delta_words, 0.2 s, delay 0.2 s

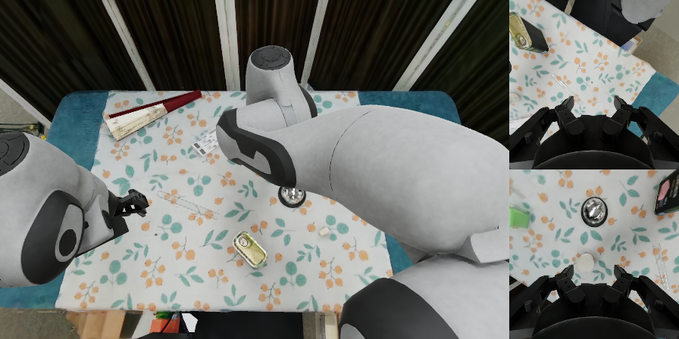R 24 687 374, -1 100 1, -73 0 -69, 83. L -287 606 142, 0 100 0, -88 0 -48, 82. Camera 818, 0 92 40, 100 0 0

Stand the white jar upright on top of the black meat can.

R right 5 down 14 away 24 tipnear 1 ccw 2 tipright 1 L right 0 open 1
